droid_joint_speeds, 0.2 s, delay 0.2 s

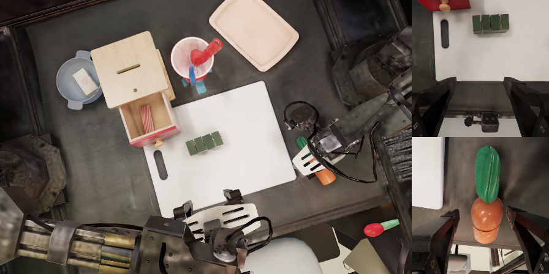R joints 27 -2 50 24 39 83, -174 -256 31, -26 -4 -97, 28 -96 -4, 63. L joints -27 30 -29 13 96 62, -170 25 166, 26 2 -97, 1 -100 -1, 63. Camera -108 -5 702, 11 0 -99, -28 -96 -3

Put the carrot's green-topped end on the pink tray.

[-0.01, -0.01, 0.01, 0.04, 0.00, -0.04, 0.66, -0.01, 0.01, -0.01, 0.00, 0.01, -0.01, 0.06]
